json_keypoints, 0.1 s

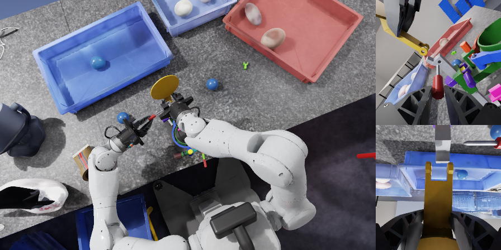R 555 6 319, 86 14 -48, -15 99 3, 34. L 523 111 218, 34 -92 -18, -70 -12 -71, 13. Camera 191 77 1257, 22 -10 -97, -41 -91 0
{"right": {"points": [451.5, -11.3, 377.1, 559.2, -20.7, 318.4, 551.1, 32.6, 319.9]}, "left": {"points": [481.2, 221.2, 239.4, 510.9, 108.6, 205.9, 534.3, 112.7, 229.5]}}

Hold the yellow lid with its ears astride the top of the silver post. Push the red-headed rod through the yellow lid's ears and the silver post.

{"right": {"points": [449.8, -8.0, 373.8, 555.1, -0.4, 315.9, 552.0, 19.4, 316.2]}, "left": {"points": [481.1, 221.2, 239.4, 515.6, 109.5, 210.7, 529.6, 111.9, 224.8]}}
